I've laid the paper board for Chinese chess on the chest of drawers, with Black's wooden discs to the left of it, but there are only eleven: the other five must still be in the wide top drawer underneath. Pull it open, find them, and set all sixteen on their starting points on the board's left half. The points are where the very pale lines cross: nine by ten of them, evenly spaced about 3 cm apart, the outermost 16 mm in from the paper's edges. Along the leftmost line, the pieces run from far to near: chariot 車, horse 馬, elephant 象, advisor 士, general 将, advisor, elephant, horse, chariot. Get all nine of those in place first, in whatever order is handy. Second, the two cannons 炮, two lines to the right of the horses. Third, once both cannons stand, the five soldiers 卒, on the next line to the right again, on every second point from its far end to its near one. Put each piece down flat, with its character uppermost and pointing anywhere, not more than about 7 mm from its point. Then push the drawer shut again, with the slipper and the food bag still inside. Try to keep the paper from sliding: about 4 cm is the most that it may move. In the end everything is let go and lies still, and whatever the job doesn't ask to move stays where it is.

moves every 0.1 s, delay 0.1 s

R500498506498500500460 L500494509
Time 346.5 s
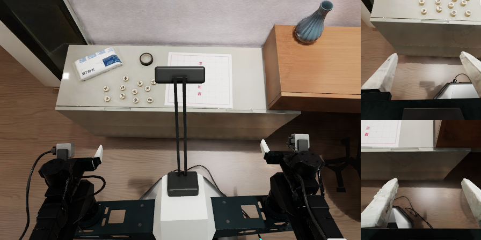C572 R582696297501558582600502497101 L416694294501559581600497501101

R500495512495500500460 L500489517
R500495520492500500460 L500487527498500500500
R500495525492500500460 L500485533
R500498517494500500460 L499491523
R500501518494500500460 L499494524497500500500
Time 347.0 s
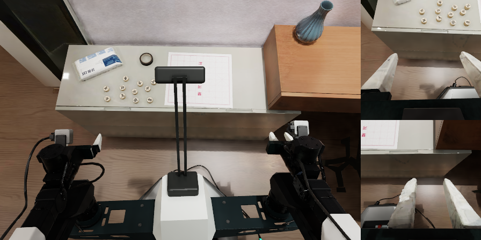C572 R583695305502565576600502496035 L415689304500560580600498501101

R499502523494499500473 L500493531
R500502519494500500490 L501495526
R499506520494500500500 L501500526
R499507525494500500500 L500499532499500499500
R495508520494497502500 L502501527
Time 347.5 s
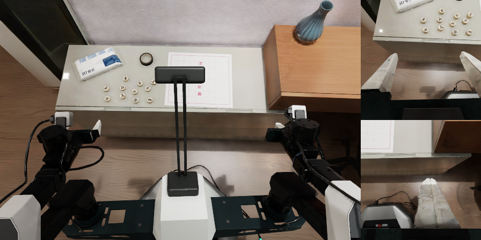C572 R583696314503571570600501495000 L415687316500561579600498501101

R497511520493500502500 L500505527498499500500
R498513524494502501500 L503505532498499500500
R494513521494500501500 L506506529
R490517519494499501500 L511509527498499499500
R485519523494499502500 L513510530
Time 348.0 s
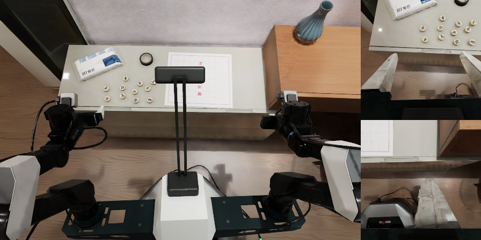C572 R582702324502578563600502494000 L415688330497563578600499504101

R486517520495499502500 L517510525
R483519517494499501500 L518511521498500499500
R480521518495500500500 L520510521500498499500
R478520517496499501500 L524509520
R476523512495498501500 L526512515499500499500
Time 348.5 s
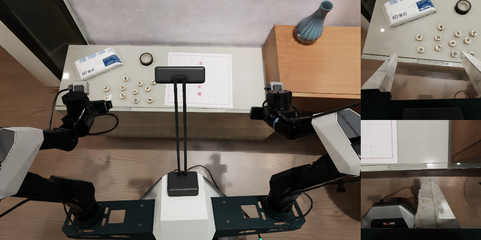C572 R575710333502583556600502493000 L422693341495563577600500507101

R474523512495498500500 L528510515
R473524512496498500500 L532511514499500499500
R473527509495498499500 L534513511
R474528508496498499500 L537512509500500499500
R475527507496497499500 L537512507
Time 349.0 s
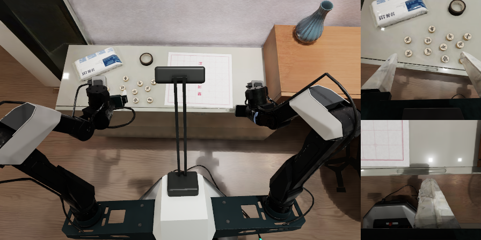C572 R564722339502586551600501494000 L434697347491563577599501510101

R484517504497498499500 L526509504
R492507502 L521507503500501499500
R497501501 L518506502
R498499501 L520507502501500499500
R499498501 L517508501
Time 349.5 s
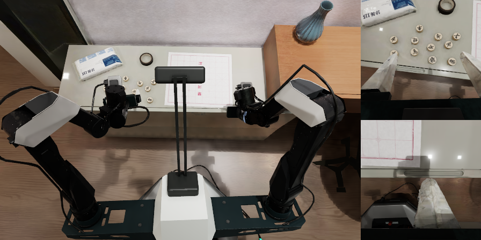C572 R559728340503588547600499497000 L444701349491563577599501510101

R499498501 L514506501
R499498501 L512504501
L511503501
L510503501
L510503501500499500500
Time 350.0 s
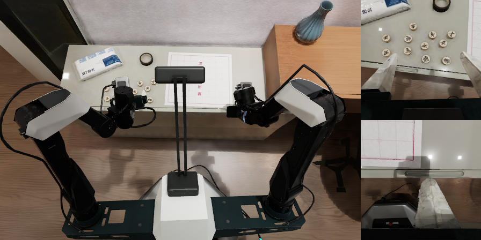C572 R559728340502588547600499497000 L449704349491563577599501510101

L509503501
L508502500
L504500500
L503499500
L503499500
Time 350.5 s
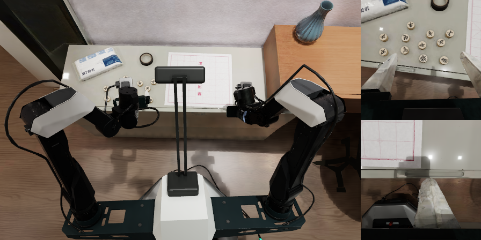C572 R559728340502588548600499497000 L451705349490563577599502511101

L502499500
L502499501
hold
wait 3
R500503502495500500500
R500506503489500501500
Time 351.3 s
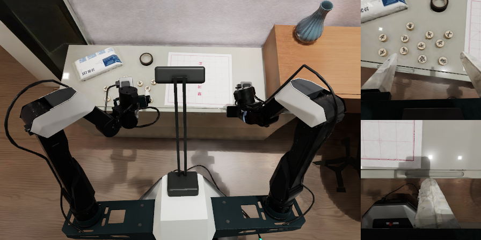C572 R559728340502589546600499497000 L451704350490562577599501511101

R501505505490501501500
R503504505491501500500
R502506501489500499500
R502507502488500499500
R501507502488501500500
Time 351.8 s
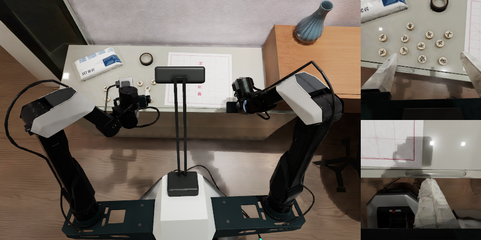C572 R558729341501595531600500497000 L451704350490562577599501511101

R502507502488501500500
R502507502488500500500
R502507502487500500500
R502507501487501500500
R502509501487501500500
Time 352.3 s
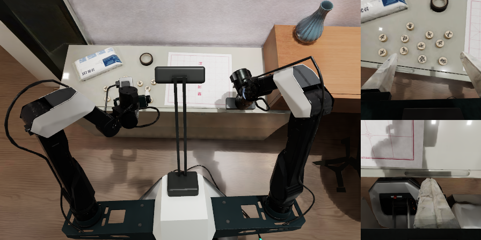C572 R558731341500599510600500497000 L451704350490562577599501511101

R502510501487500500500
R502509501491500499500
R502508501496501499500
R501507500
R501507500
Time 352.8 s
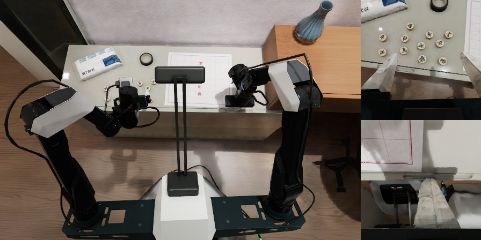C572 R558734341500600496600500496000 L451704350490562577599501511101

R501507499
R501507499
R501507499
R502508498
R502509497
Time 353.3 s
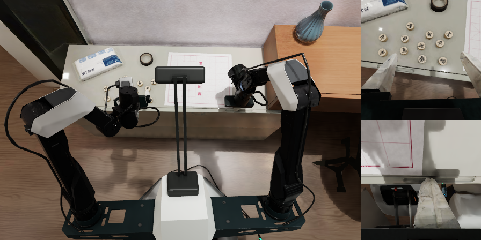C572 R558736342500600497600500496000 L451704350490562577599501511101

R502509497
R500500500500500500500
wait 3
R501504497
R500506495498500499500
R500506489497500499500
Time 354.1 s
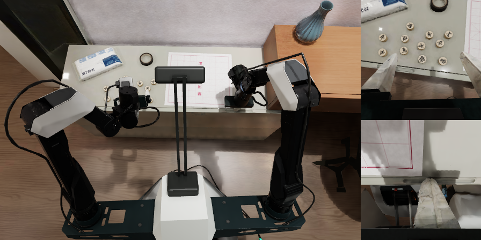C572 R558736342500600497600500496000 L451704350490562577599501511101

R500507484497499500500
R500507474496499500500
R500507464494499499500
R500505455492499499500
R500504446490498500500
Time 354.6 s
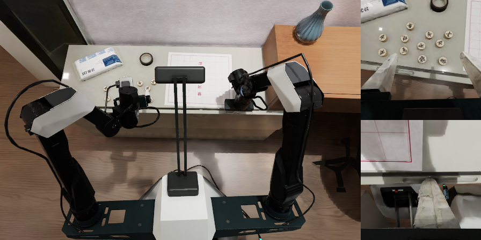C572 R558737338500600499600500494000 L451704350490562577599501511101

R500504453490498500500
R500504455491498499500
R500503458494499499500
R499502464497499500500
R500502463496499500500
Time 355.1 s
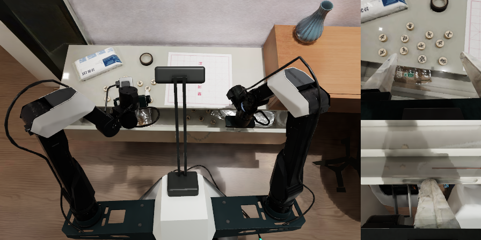C572 R557737316499599488600500496000 L451704350490562577599501511101

R499502460496499500500
R500501461495499499500
R499501458494499500500
R499501455494498500500
R500501459495498500500
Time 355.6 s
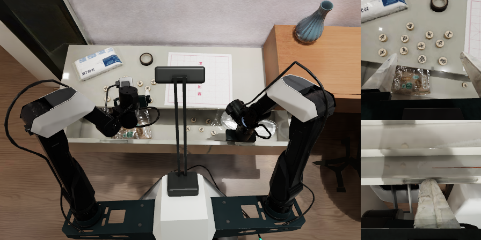C572 R557737303500599485600500495000 L451704350490562577599501511101

R500500458494498500500
R500500458495499500500
R500500466496498500500
R501500469496498500500
R501500469496499500500
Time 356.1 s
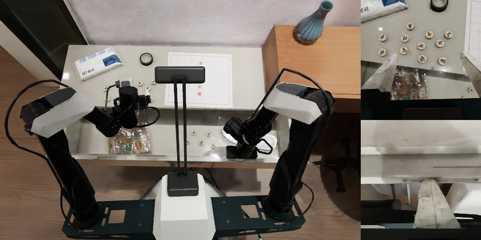C572 R556737286499598479600500495000 L451704350490562577599501511101

R501500475497498500500
R502500481497498500500
R502498489
R501496495
R500488498
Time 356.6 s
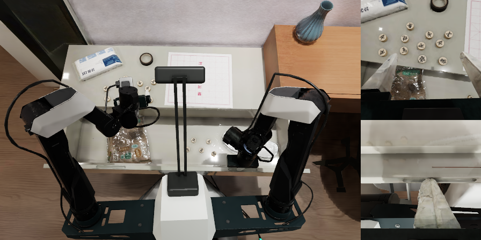C572 R556737277499597475600500496000 L451704350490562577599501511101

R500481499
R504480514506499501500
R510484526510498501500
R513485533514498501500
R516484534517499500500
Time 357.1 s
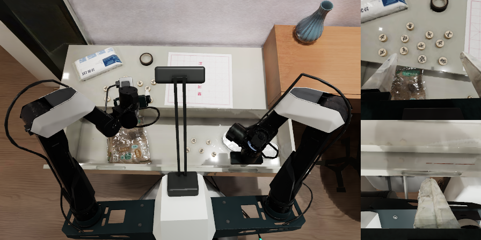C572 R559730282500598482600500499000 L451704350490562577599501511101

R510489522511500500500
R510490520511500500500
R513489524515497500500
R515486529518498501500
R515487528518499501500
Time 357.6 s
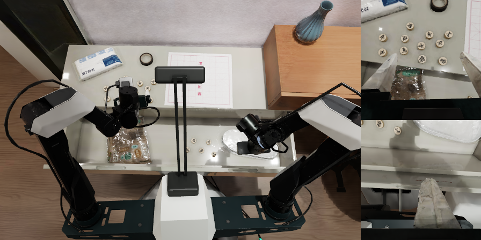C572 R564724295500600506600500504000 L451704350490562577599501511101

R516488528518499501500
R517488528518498501500
R517489527516500501500
R516492523513501500500
R514494518510500500500
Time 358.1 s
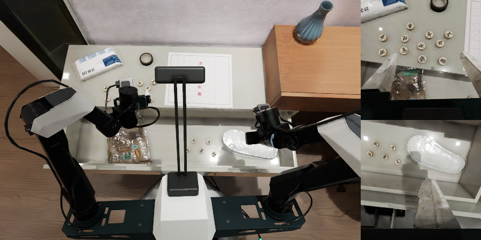C572 R571718310496594534600500510000 L451704350490562577599501511101

R509497510505500500500
R509499508503501499500
R507501509503500500500
R507501510504501500500
R507501507
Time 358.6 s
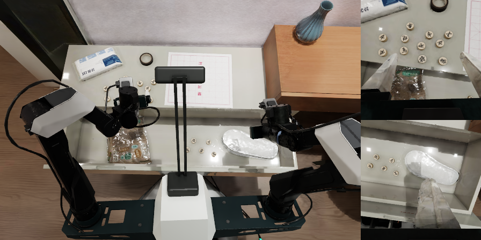C572 R574716316495590544599501510000 L451704350490562577599501511101

R505502504501500499500
R505502505502499499500
R504501506
R505502504501500500500
R503502502
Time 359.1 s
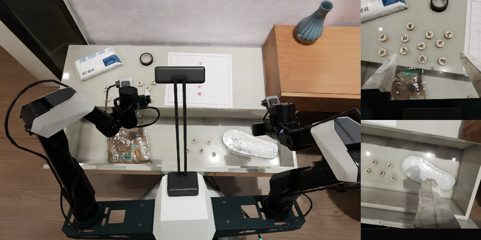C572 R576716319495588547599500511000 L451704350490562577599501511101

R503502501
R501502498
R501502498
R500502498
R500502498
hold
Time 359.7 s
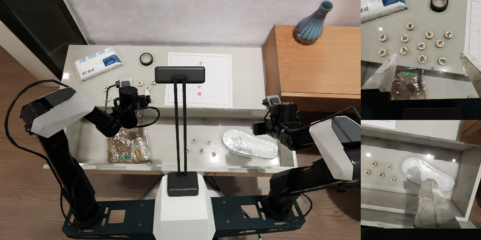C572 R577716320495587548599500511000 L451704350490562577599501511101

hold
hold
hold
L495502512501502500460
L489504524502505500460
L481510532504505501460
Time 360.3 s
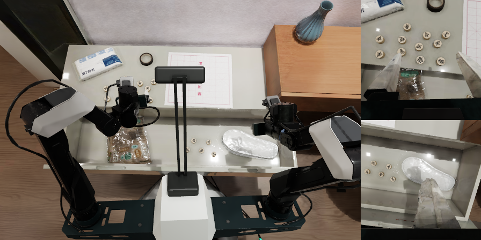C572 R577716320495588548599500511000 L452705352495562578600500507079

L479515532504505501472
L483516523502504502485
L483517523503505502495
L484518527504508501500
L483517522503505501500
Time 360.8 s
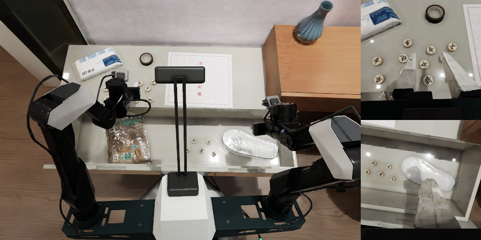C572 R577716320495588548599500511000 L447711365506557582600499494042

L482518522503504501500
L484519526504507501500
L482519526504506501500
L483519522502504501500
L485515520502503501500
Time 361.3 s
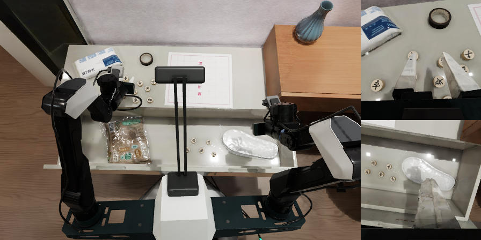C572 R577716320495588548599500511000 L441719376516553583598499481042

L487512519502502501500
L489510515502502501500
L491508512
L492506510501501501500
L494504507
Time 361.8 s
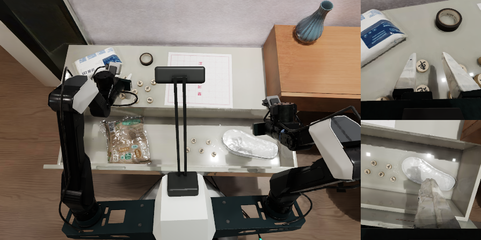C572 R577716320495588548599500511000 L437724384520550584597500477042

L495505503
L496508501
L497510500
L497509501
L497506501
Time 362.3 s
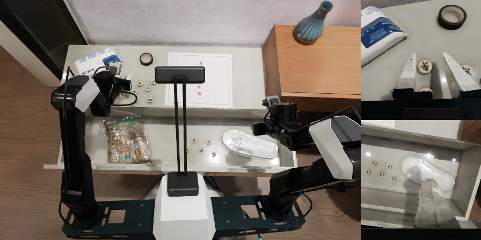C572 R577716320495588548599500511000 L437727384520551584597500476042

L497502501
L497500501
L497499501
L497499501
L497499501
L498499501
hold
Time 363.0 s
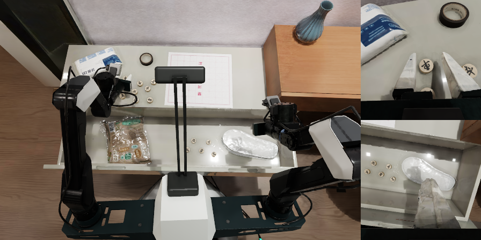C572 R577716320495588548599500511000 L436728384520551584597500477042

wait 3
L497503499
L495506498
L496511498
L498515498
L500516498
